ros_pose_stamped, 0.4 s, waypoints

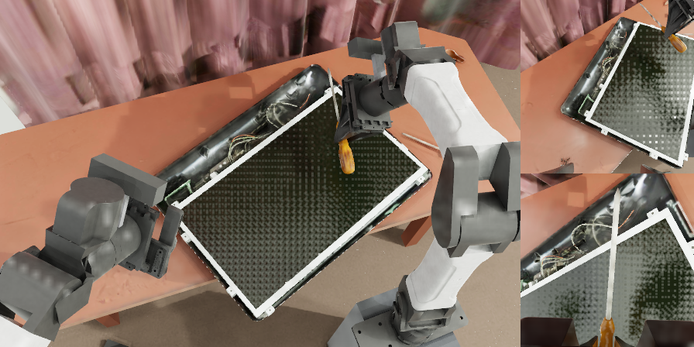R 337 -310 115, 35 40 -85, -9 -89 -46, 16. L 230 66 232, 50 -52 -69, -72 -69 0, 73. Camera -71 4 973, 41 -15 -90, -35 -94 0
right_pose: {position: {x: 0.3369, y: -0.3096, z: 0.1149}, orientation: {x: -0.957, y: 0.087, z: -0.163, w: 0.223}}
right_gripper: {position: 0.0163}
left_pose: {position: {x: 0.2302, y: 0.0656, z: 0.2321}, orientation: {x: 0.847, y: -0.360, z: 0.358, w: 0.155}}
left_gripper: {position: 0.0731}

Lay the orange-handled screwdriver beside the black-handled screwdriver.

right_pose: {position: {x: 0.3342, y: -0.4146, z: 0.1171}, orientation: {x: -0.968, y: -0.167, z: -0.147, w: 0.116}}
right_gripper: {position: 0.0000}
left_pose: {position: {x: 0.2300, y: 0.0687, z: 0.2222}, orientation: {x: 0.854, y: -0.364, z: 0.342, w: 0.147}}
left_gripper: {position: 0.0734}
